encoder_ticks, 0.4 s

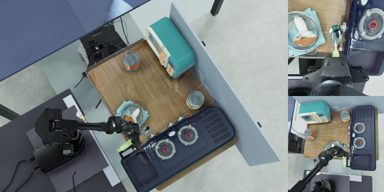R joints -25 -5 42 -5 51 -31, 219 -108 96, 0 -13 -99, 16 -98 13, 19. Camera 174 -282 1475, 12 21 -97, 88 -48 0
1769,1992,2522,1990,2632,1697,19

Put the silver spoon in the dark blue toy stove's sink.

1626,2015,2492,2006,2618,1594,8
